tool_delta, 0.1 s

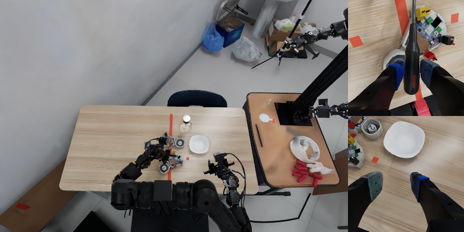R 217 1099 351, -23 65 72, 95 0 31, 33. L -43 1184 397, 26 95 15, 95 -22 -21, 20. Camera 1291, 0 87 49, 100 -1 0

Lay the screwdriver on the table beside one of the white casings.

R500500500500500500499 L495529507497500502480
